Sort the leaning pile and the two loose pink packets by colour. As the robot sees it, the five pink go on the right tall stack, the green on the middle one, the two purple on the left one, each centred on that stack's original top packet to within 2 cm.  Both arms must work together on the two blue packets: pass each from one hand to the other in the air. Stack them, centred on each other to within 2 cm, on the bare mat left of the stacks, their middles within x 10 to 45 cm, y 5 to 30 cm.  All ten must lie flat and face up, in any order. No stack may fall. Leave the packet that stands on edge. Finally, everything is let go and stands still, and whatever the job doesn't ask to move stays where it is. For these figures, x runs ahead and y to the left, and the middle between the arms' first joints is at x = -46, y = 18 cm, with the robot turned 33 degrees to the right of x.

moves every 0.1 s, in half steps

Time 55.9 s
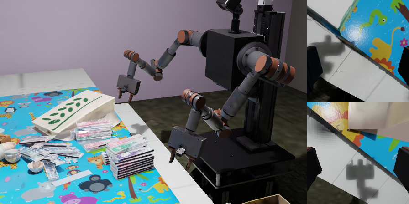C521 R452703800475597492415483550072e506676857 L528701586473596490417482552072e584682638

R503484497497502501500
R502464490495506502500
R501432481490512503500 L501502498
R502408473485516505500 L501502498
R481410442479524509500e453474453
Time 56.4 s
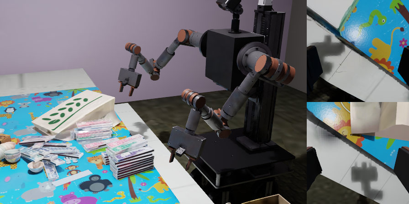C521 R453689796473596488421485560072e501674851 L528701586473596490417482552072e583682638

R462418413474532512500e452474435
R446446393472532513500
R435478382474532514500
R436492380475532514500
R434492384477532517500
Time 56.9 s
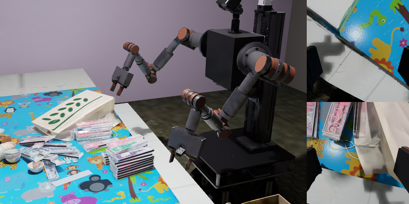C521 R438680768456587478445493583072e497674830 L528701586473596490417482552072e583682638

R437502387479532516500
R443510396482530515500e520506422
R458524416484522513500e525510445
R471538445491516512500
R485538465495512507500
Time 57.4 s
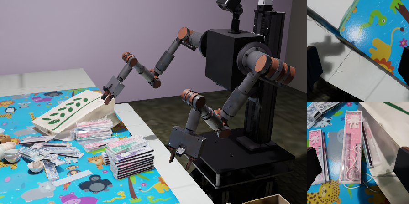C521 R426687747441578479466499594072e502677815 L528701586473596490417482552072e583682638

R494528481497506503500
R497512490
R497500497
R497494497
R497494497
R497496497
R497496497
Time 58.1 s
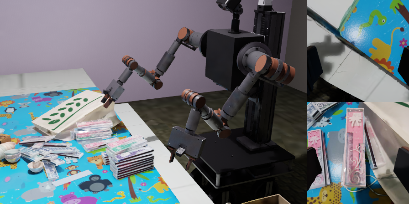C521 R426690746440577480467499594072e505679814 L528701586473596490417482552072e583682638

R499496497
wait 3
R504516500500500500494
R509532499500500500494
R516562502
R521584501
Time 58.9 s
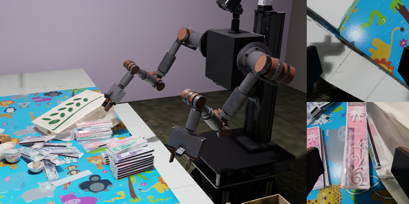C521 R427699745439576479467500595066e509682816 L528701586473596490417482552072e583682638

R519586501
R516580502
R510558502
R504538501
R500518500501500498473
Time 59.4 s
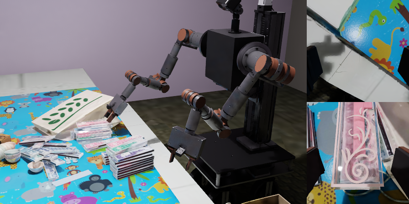C521 R430714746439577479467500595066e516686819 L528701586473596490417482552072e584682638

R500506500501500498473
R500500500500500500491
R500500500500500500491
R500500500500500500491
R500484500
R503470499
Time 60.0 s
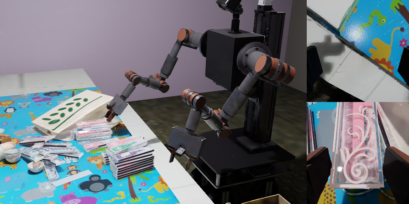C521 R430714746440577480468500595049e516686819 L528701586473596490417482552072e584682638

R501454492
R503444486
R502454484
R501468485
R500484494
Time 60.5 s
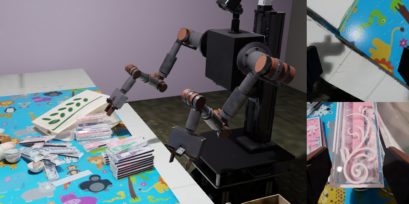C521 R431703743440577479468500595049e512683815 L528701586473596490417482552072e584682638

R499494497
hold
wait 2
R511494487500498500490
R520490473500496500490
R538482448500490500490
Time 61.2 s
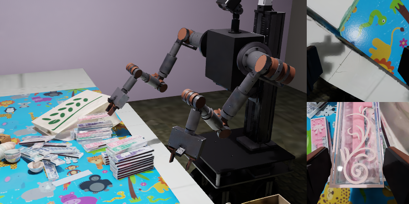C521 R434701739440577478465500594049e513683811 L528701586473596490417482552072e584682638

R554476428500486500490
R569468411499484502490
R575464402499484502490
R579468397500482500490
R579468395498482499490
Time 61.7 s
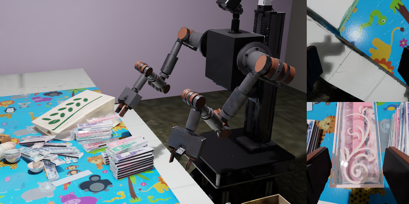C521 R451694717443577470453500588049e516680798 L528701586473596490417482552072e584682638

R579476397498482499490
R580480393500482500490
R578488399500482500490
R574494404498482499490
R559514426500488500490
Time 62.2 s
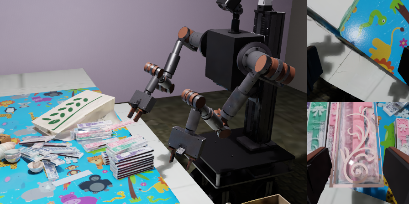C521 R471690690450577461439500579049e523675782 L528701586473596490417482552072e584682638

R544528446500492500490e500490487
R522532474e485496505
R502528494
R500518500
R502506501
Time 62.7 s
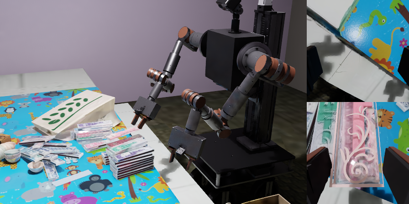C521 R477697684451578460436500577049e524675782 L528701586473596490417482552072e584682638

hold
hold
R501512503
R504522506
R502536505
R501544503e490508520
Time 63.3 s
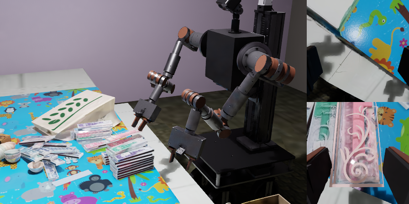C521 R477701684451577459436500577049e524676783 L528701586473596490417482552072e584682638

R501538503e485504518
R497524501
R499512502
hold
hold
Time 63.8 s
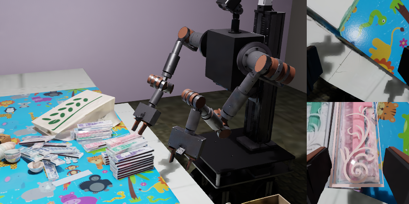C521 R477707684451577460436500577049e523677786 L528701586473596490417482552072e584682638

hold
hold
R500500500500500500514
R500500500500500500506
hold
hold
